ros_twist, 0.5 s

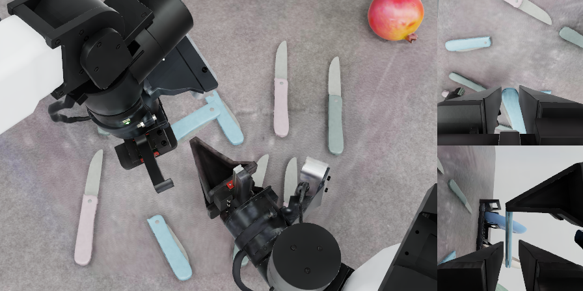R 264 -7 130, 83 56 -2, 1 2 100, 17. L 269 47 136, 7 -16 -99, 93 38 0, 19. Camera 2 -15 723, 41 -2 -91, -1 -100 2

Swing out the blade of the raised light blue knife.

right_twist: {linear: {x: 0.014, y: 0.013, z: -0.004}, angular: {x: -0.02, y: -0.02, z: 0.02}}
right_gripper: {position: 0.017}
left_twist: {linear: {x: 0.000, y: 0.001, z: -0.001}, angular: {x: 0.00, y: 0.00, z: 0.00}}
left_gripper: {position: 0.000}
